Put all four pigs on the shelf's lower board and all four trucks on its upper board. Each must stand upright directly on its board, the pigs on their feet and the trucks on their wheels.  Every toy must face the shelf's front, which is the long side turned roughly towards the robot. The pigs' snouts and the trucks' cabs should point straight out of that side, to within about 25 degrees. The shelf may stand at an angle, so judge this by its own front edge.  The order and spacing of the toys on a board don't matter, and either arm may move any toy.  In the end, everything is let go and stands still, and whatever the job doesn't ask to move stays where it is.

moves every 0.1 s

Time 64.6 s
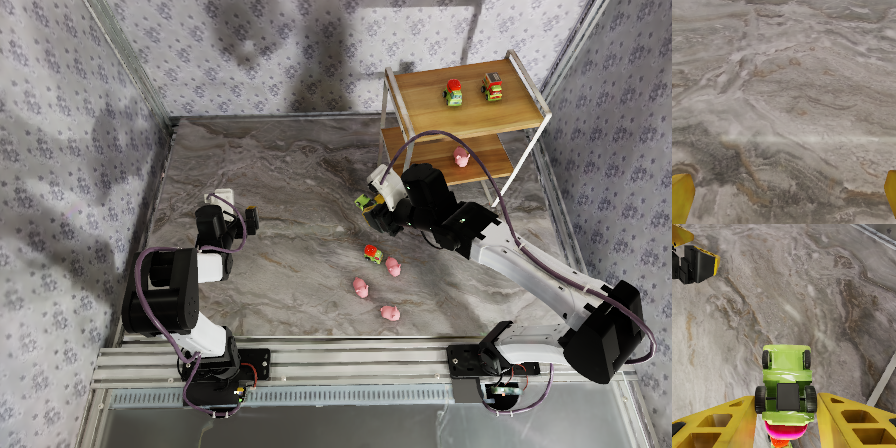C562 R512684358440562552565499576031 L423725382495549587600502505093

R560448505499520500490
R559450505499520500490
R558450505499520500490
R556450509500521500490
R556450512500521500490
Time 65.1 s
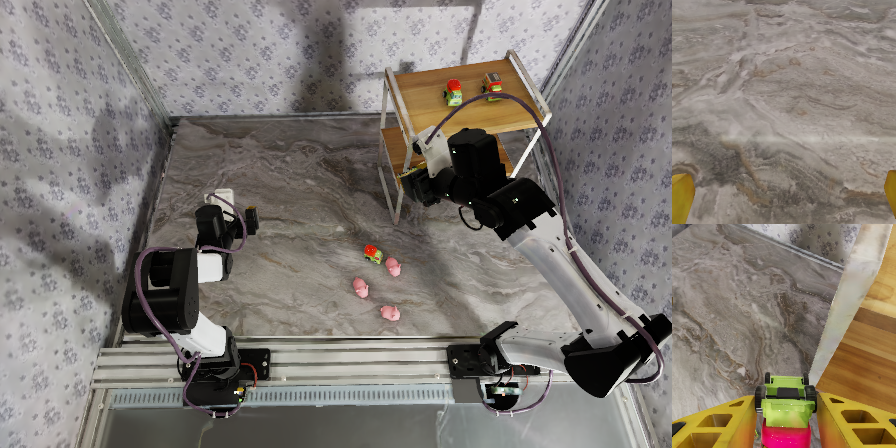C562 R533660365455559567583500556031 L423725382495549587600502505093

R551455522499521500490
R546463533498522499490
R534482539496520498490
R526493539496518498490
R520497535497516499490
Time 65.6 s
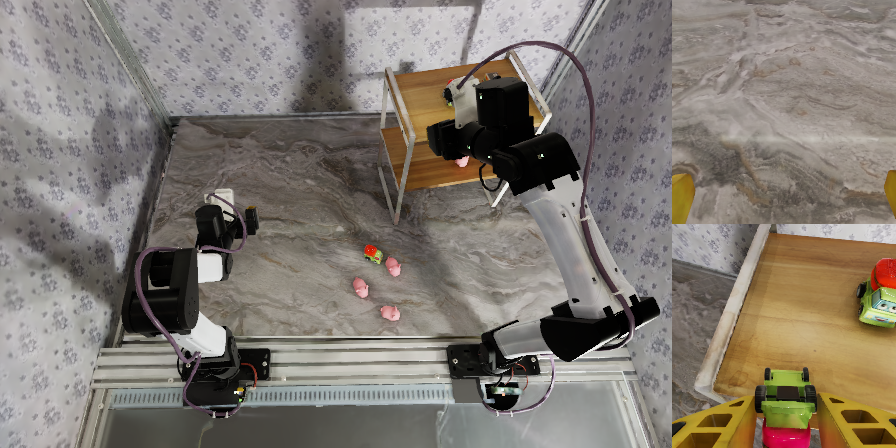C562 R545646378471558576593500536031 L423725382495549587600502505093

R517495524499513499490
R514498520500511500490
R512501518501510500490
R510503520501510500490
R509503521502509500490
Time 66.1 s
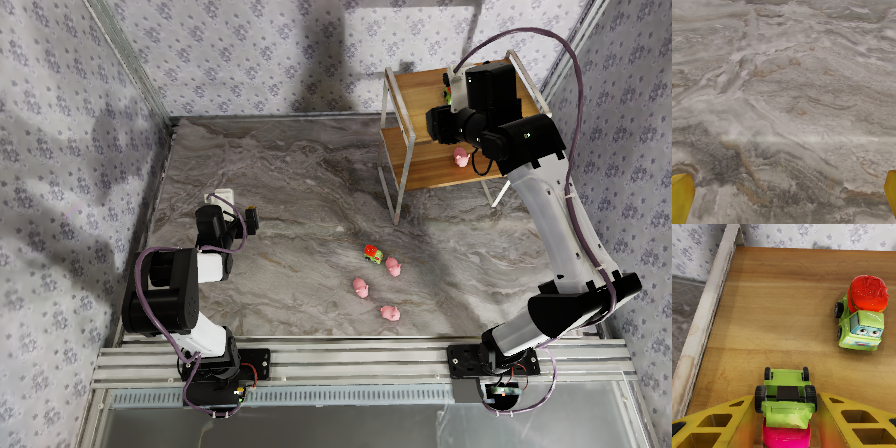C562 R546647387479560577596500526031 L423725382495549587600502505093

R508503517502508500490
R508506514501507500490
R508507510501506499490
R507510510500505499490
R506513510500504499490
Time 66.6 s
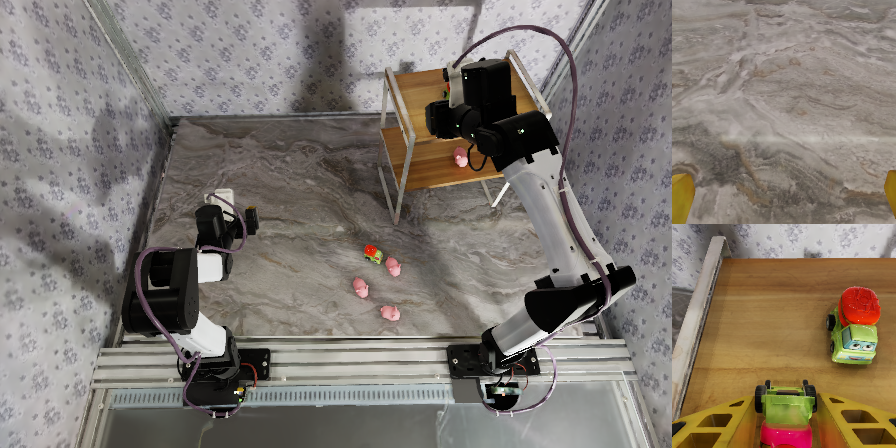C562 R546647391483558579598500521031 L423725382495549587600502505093

R506516510500504499490
R505517510500504499490
R506517507498503499490
R507517504497503498490
R507517502496502498490
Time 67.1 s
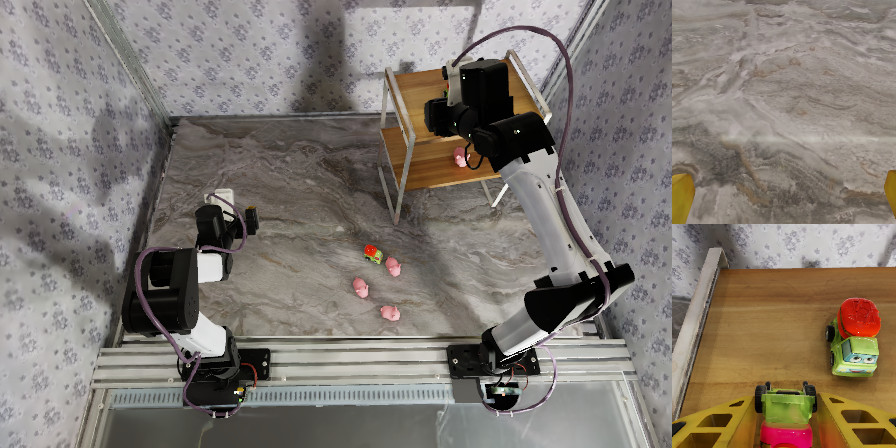C562 R546647393483556581598501520031 L423725382495549587600502505093

R506517502496502498490
R506517502496502498490
R506517502496502498490
R506517501496502498490
R506517499495502498490
R506517498495502498490
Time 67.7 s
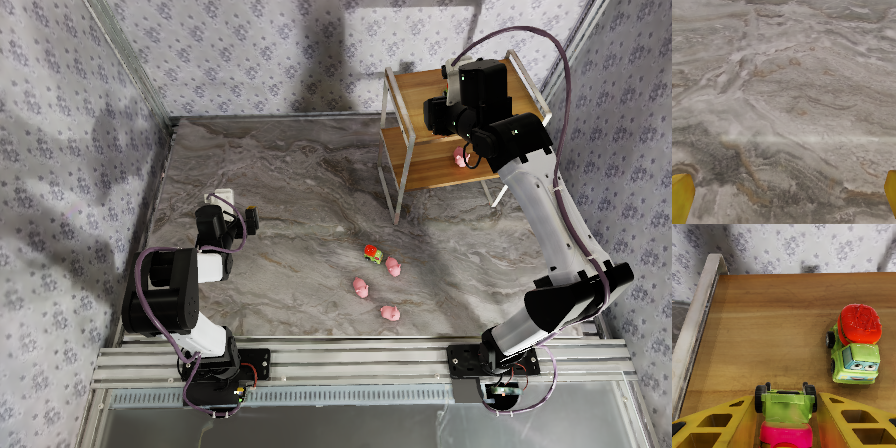C562 R546647394483554582598501520031 L423725382495549587600502505093

R506516497495502498490
R506516497494501497490
R506516496494501497490
R506516496494501497490
R504507498496501497490
R501498499498501498490
R501495499
R500492498500501498490
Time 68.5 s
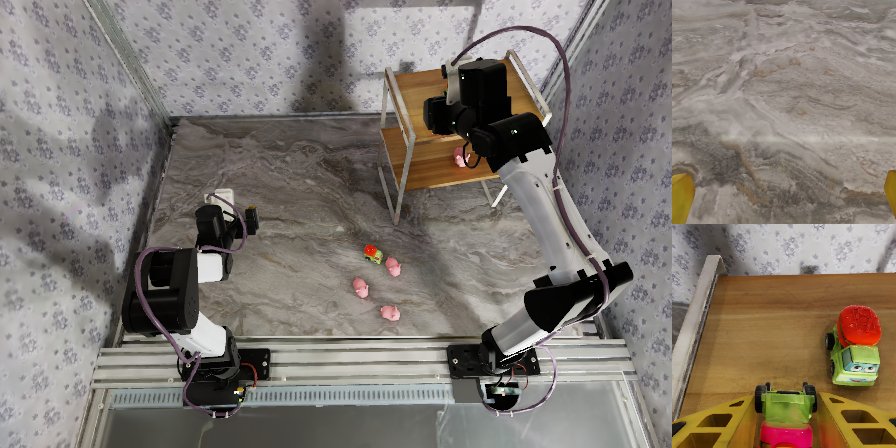C562 R546647394483554582598501519031 L423725382495549587600502505093

R501492493
R501492488
R503492482
R504493478
R503493476
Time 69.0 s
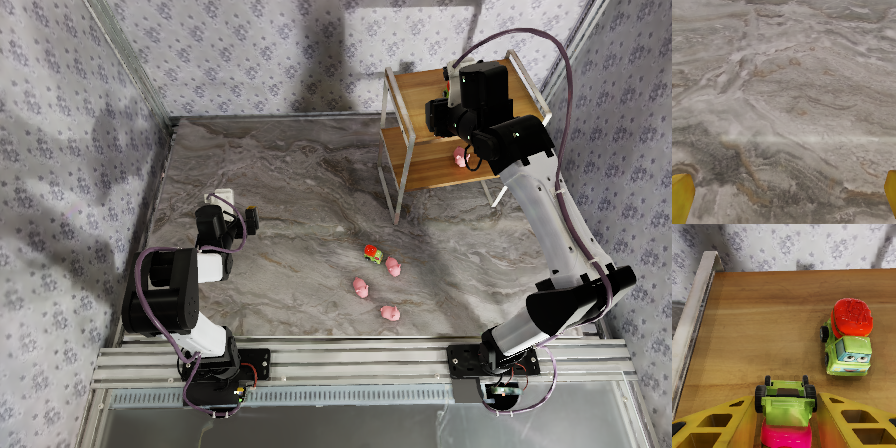C562 R547647392485554583598500518031 L423725382495549587600502505093

R501493480
R500494483
R499494484
R499494482
R499494483
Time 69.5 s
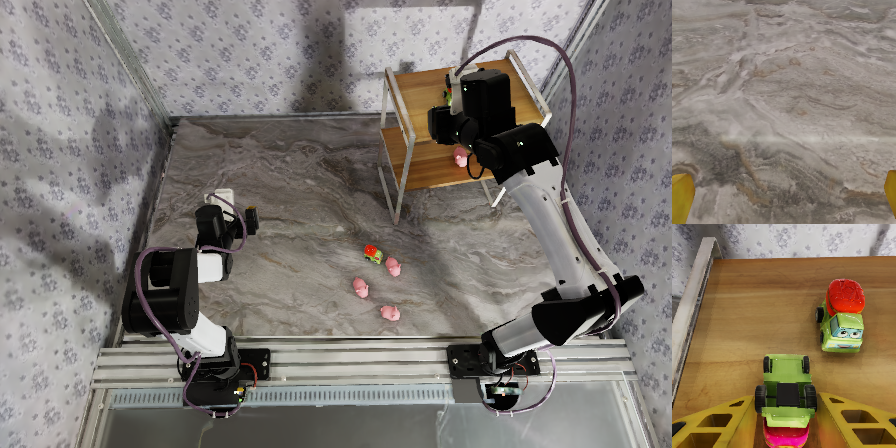C562 R548647388487555582599499517031 L423725382495549587600502505093

R499493484
R498493484
R498493486
R497493489
R497493490
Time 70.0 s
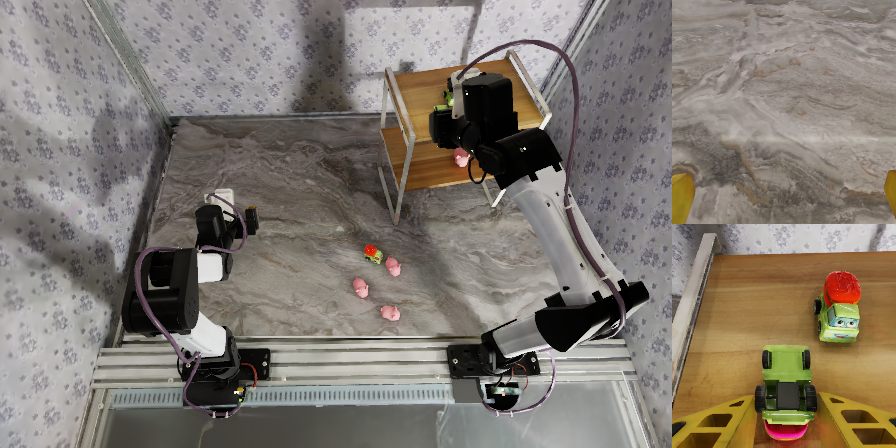C562 R548647386487555583599499516031 L423725382495549587600502505093

R497493491
R497493491
R497493491
R497493492
R497493494
R498492497
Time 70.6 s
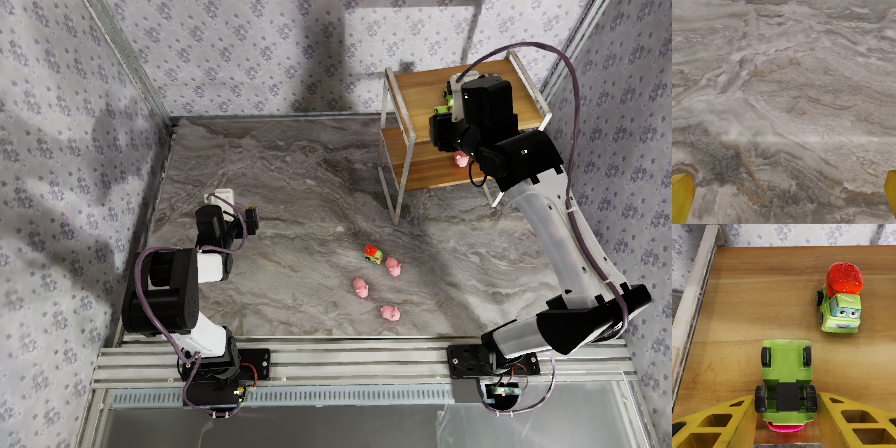C562 R548648384487556582599498517031 L423725382495549587600502505093

R498492499
R498492500
R498492500502500502490
R499493500502500502490
R499493501
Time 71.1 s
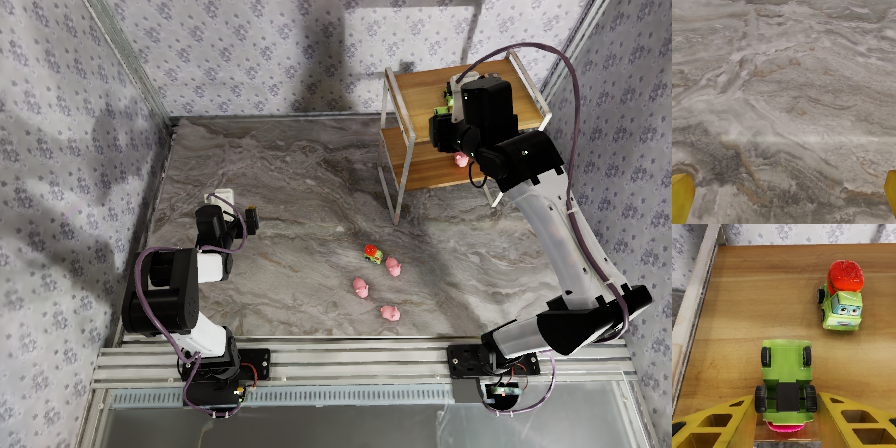C562 R548648384487556582599498517031 L423725382495549587600502505093

R499493501
R499493501
R499493501
R499493501
R499493501
R499493501
R499493501
R499495501
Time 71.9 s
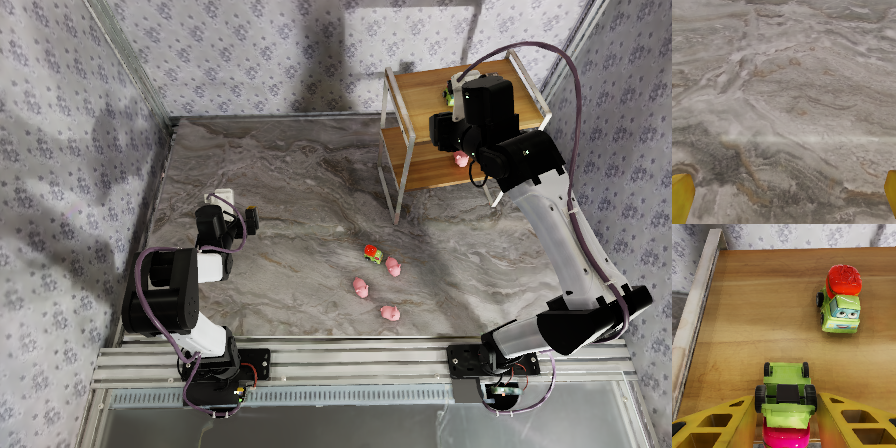C562 R548647384487555582599499517031 L423725382495549587600502505093

R499497501
R500498501
R500498501
hold
R499501501
R498503501
R497505502
R497507503
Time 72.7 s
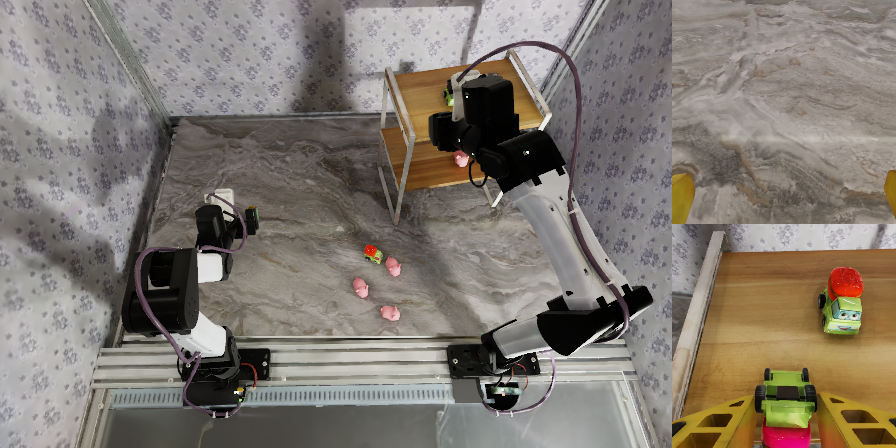C562 R547646384486555582599499517031 L423725382495549587600502505093

R497507507
R497509510
R496509515
R496509519
R496509523
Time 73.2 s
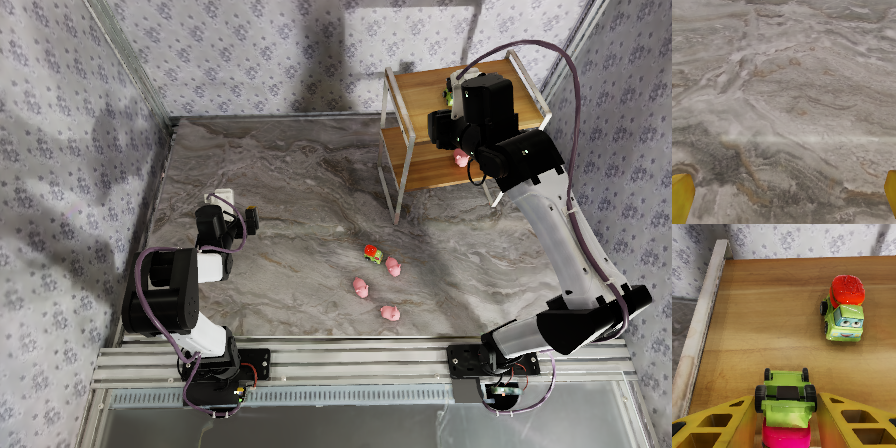C562 R547645385486554583598500517031 L423725382495549587600502505093

R496509527
R496509527
R496510527
R498511526498500498490
R500513527
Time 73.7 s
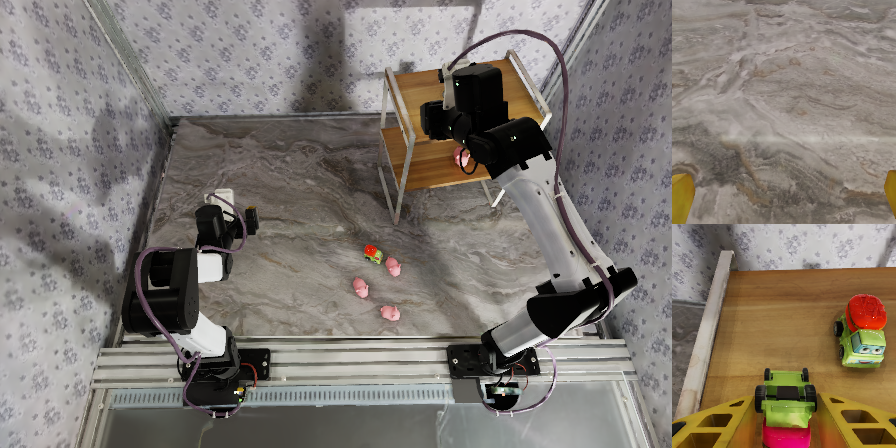C562 R544646390484554583598500518031 L423725382495549587600502505093

R501515525497501498490
R501518522497501498490
R501516518497500498490
R502516517497500498490
R502518517497500497490
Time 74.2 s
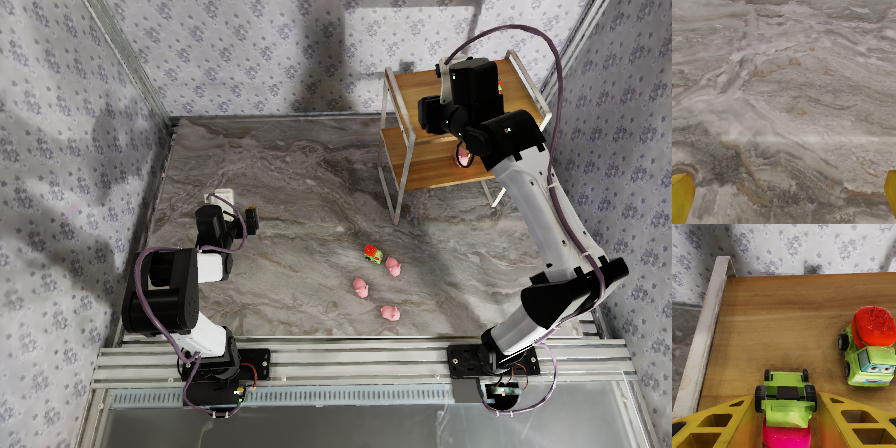C562 R543647394484555582598501518031 L423725382495549587600502505093

R502520516497501497490
R502521514496501497490
R503522512495501497490
R503523511495500497490
R503523511495500496490
R503523511495500496490
R503523511495501496490
R503523511495501497490
R503523511495501497490
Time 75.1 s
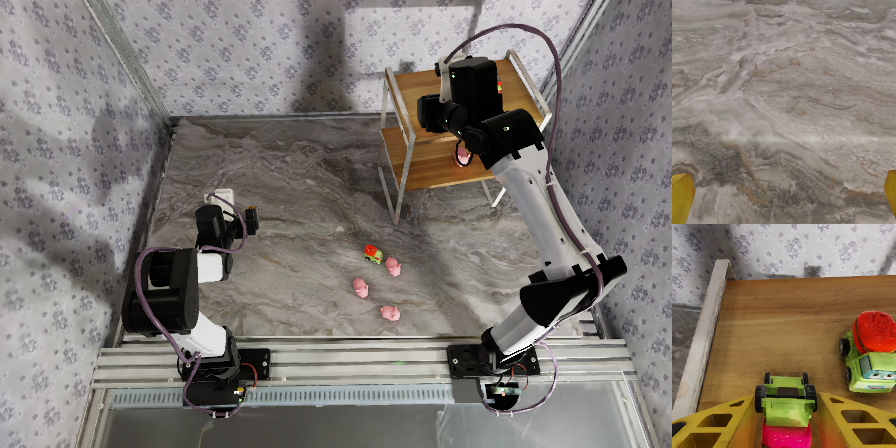C562 R543647395484554582598501518031 L423725382495549587600502505093

R503523510495501497490
R503522506494500496490
R503521501493500496490
R503521499493500496490
R503521498493500497490
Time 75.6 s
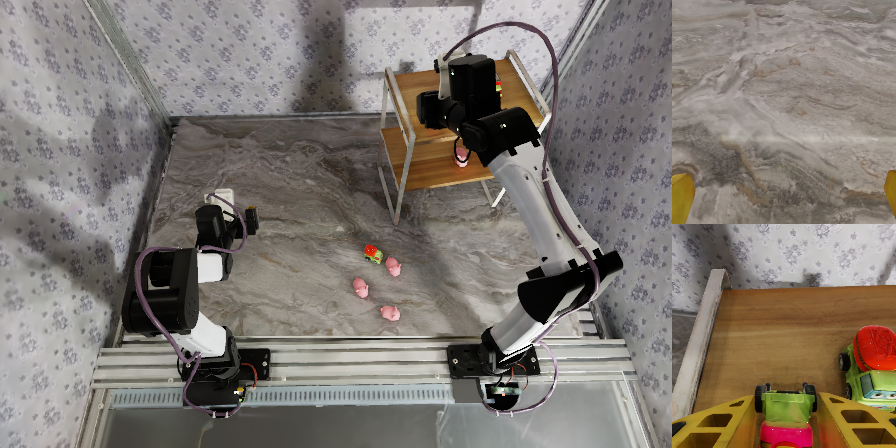C562 R543647398484553583598501518031 L423725382495549587600502505093

R503521498493500497490
R502510499495501497490
R500498499497501498490
R501494497498501498490
R502491493
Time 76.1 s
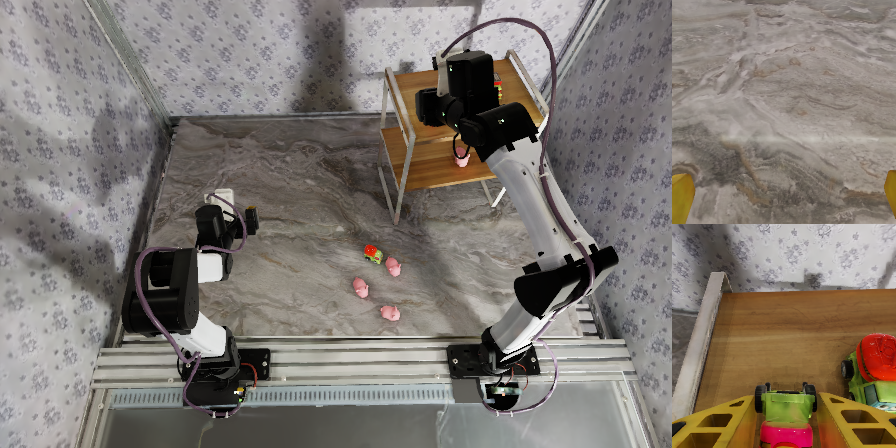C562 R543647400484554583598501519031 L423725382495549587600502505093

R506490480
R508489471
R512489458
R516490445499501499490
R515491450
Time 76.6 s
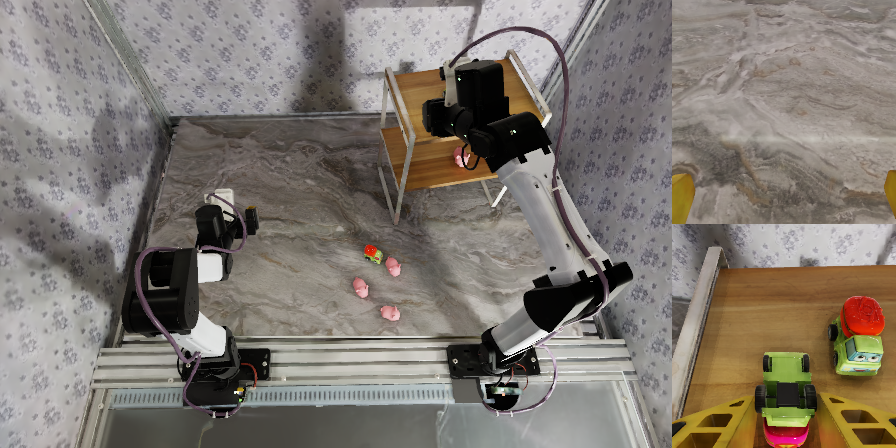C562 R546647391485557581598500519031 L423725382495549587600502505093

R513489452500501499490
R511488452500501500490
R510488457
R511492455
R510492460501502501490
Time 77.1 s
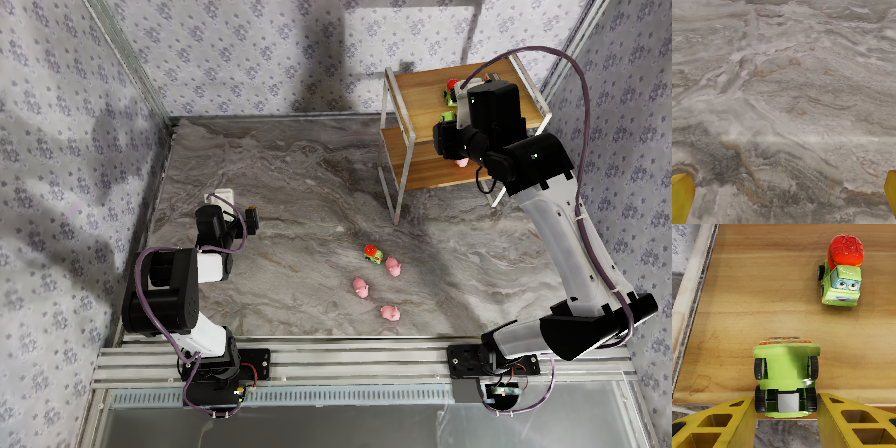C562 R549650378485562577598498520031 L423725382495549587600502505093

R508489467502502501490
R507487473505503502490
R506488478507503503490
R505488481508503503490
R504488486508503504490
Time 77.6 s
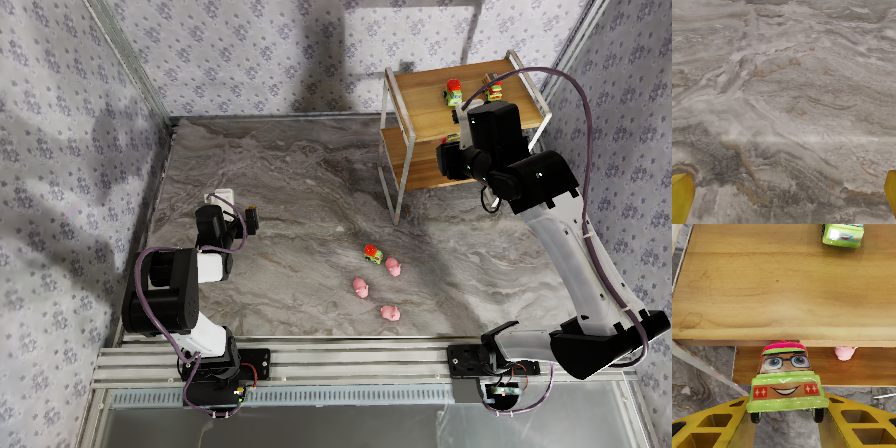C562 R551654371487566574598497520031 L423725382495549587600502505093

R502484492509502504490
R502482494511502505490
R501477496512502506490
R500474498513502506490
R499472502514502506490
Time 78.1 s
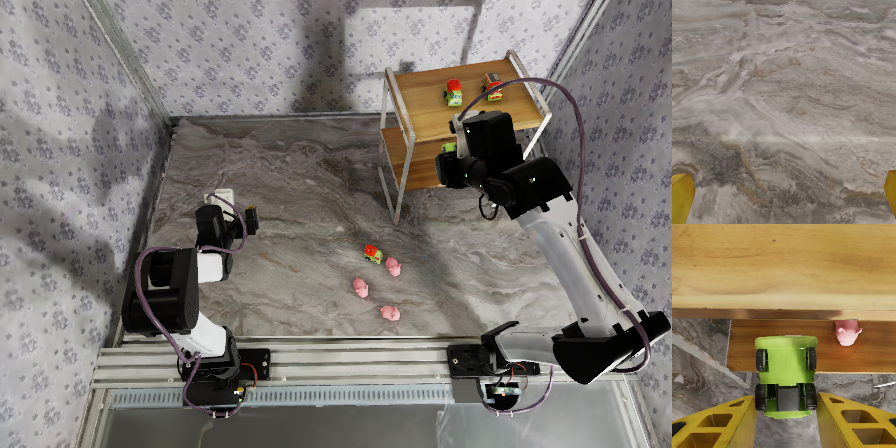C562 R552660370488569572598496520031 L423725382495549587600502505093

R499471502514502506490
R499470501514502506490
R499467500514502506490
R500467500514502506490
R500467499514502506490
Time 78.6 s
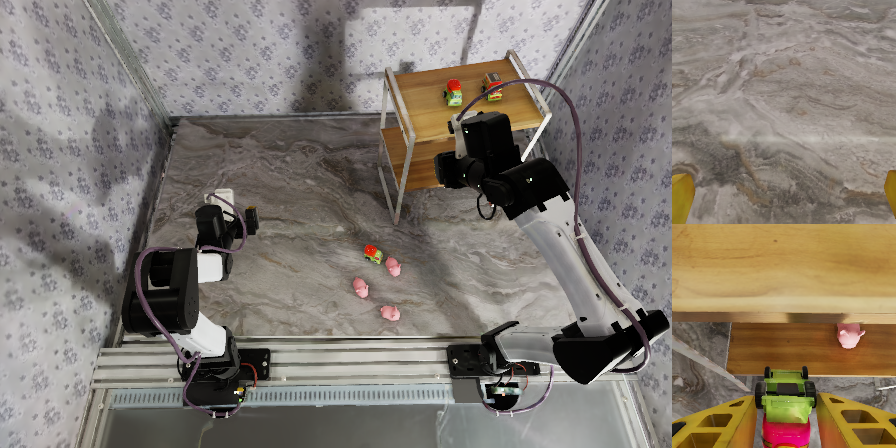C562 R551661370488568572598496520031 L423725382495549587600502505093

R500467499513502506490
R500470498512502505490
R499478500509502504490
R499487501505501503490
R499495503
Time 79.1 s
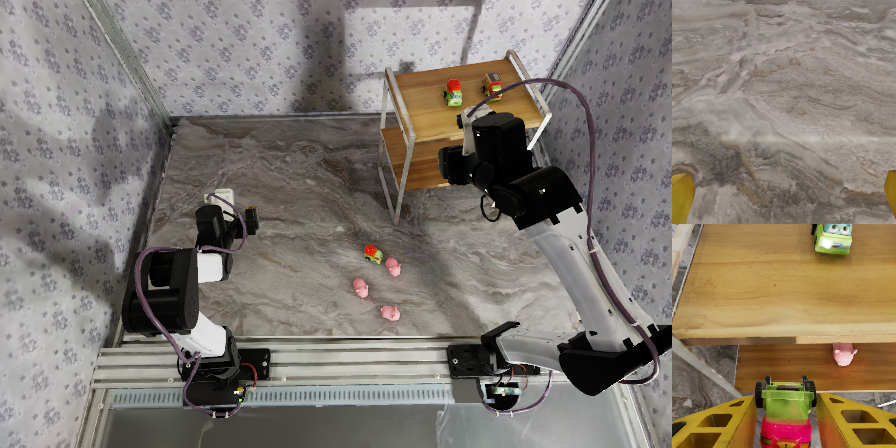C562 R552653370486559579598499518031 L423725382495549587600502505093

R499499502
hold
hold
hold
hold
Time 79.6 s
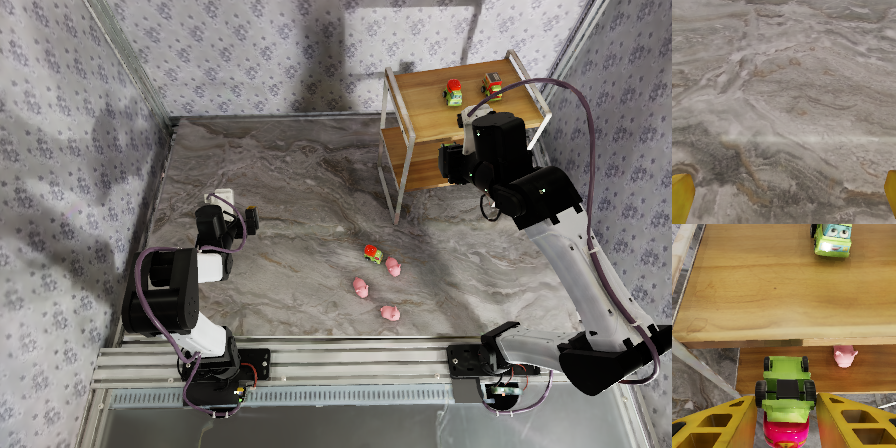C562 R552653370486559580598499518031 L423725382495549587600502505093

hold
hold
hold
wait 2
R499499505
R498498509
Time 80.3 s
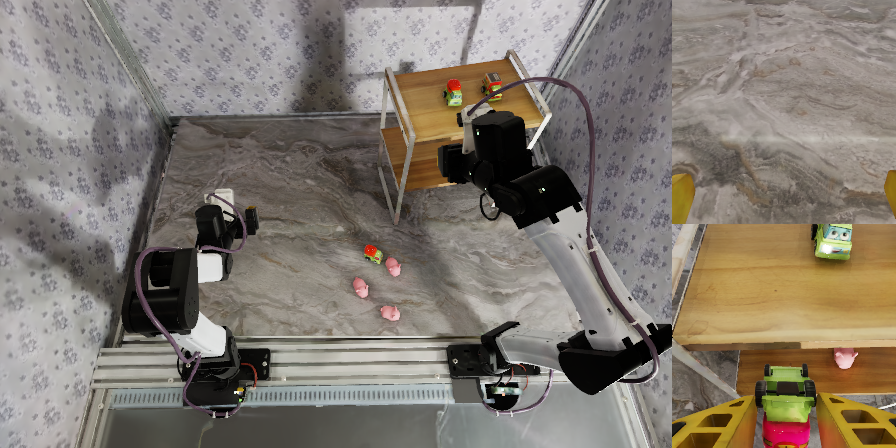C562 R551653371486558580598500518031 L423725382495549587600502505093

R498497513
R497496514
R498496515
R498496515
R498499515
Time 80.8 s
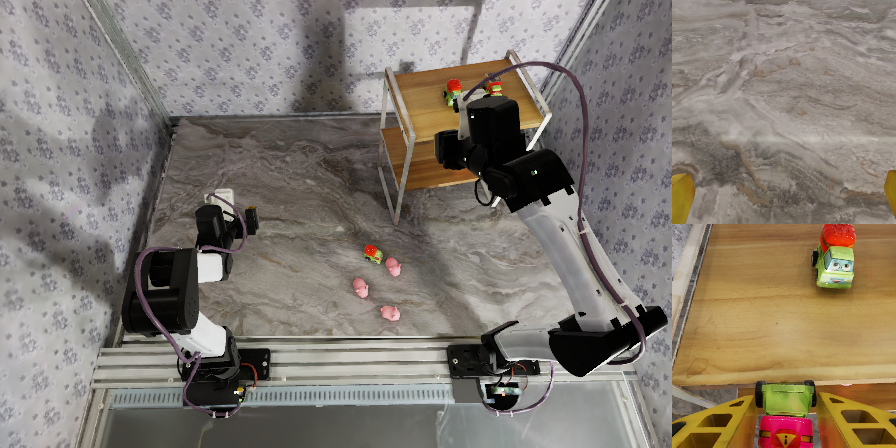C562 R550650377487558581599500516031 L423725382495549587600502505093

R497501515
R496502516
R496502518
R495502520
R495502521
